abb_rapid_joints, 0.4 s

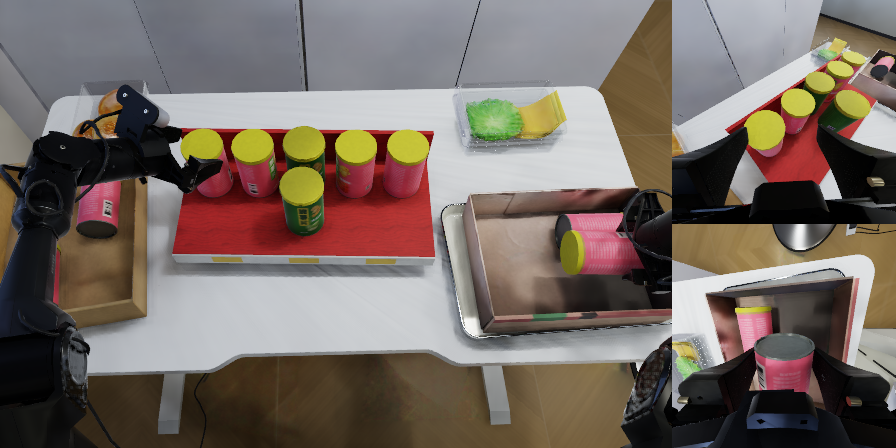R joints -29 99 -80 6 62 60, 345 -455 123, 23 -6 -97, -97 2 -23, 68. L joints 11 103 -87 -54 56 72, 473 228 207, 58 -53 -62, -65 -76 4, 90. Camera -7 1 846, 48 1 -88, 1 -100 0
T_ROB_R: MoveAbsJ [-28.9,99.2,-79.8,5.8,62.1,60.3], vmax, fine, tool0;
T_ROB_R: g_MoveTo 68.3;
T_ROB_L: MoveAbsJ [11.1,103.1,-86.9,-54.3,55.7,72.5], vmax, fine, tool0;
T_ROB_L: g_MoveTo 89.6;

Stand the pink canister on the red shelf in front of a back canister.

T_ROB_R: MoveAbsJ [-23.1,95.5,-77.2,16.4,58.4,64.9], vmax, fine, tool0;
T_ROB_R: g_MoveTo 62.8;
T_ROB_L: MoveAbsJ [6.4,100.8,-86.0,-60.7,59.1,73.5], vmax, fine, tool0;
T_ROB_L: g_MoveTo 90.3;
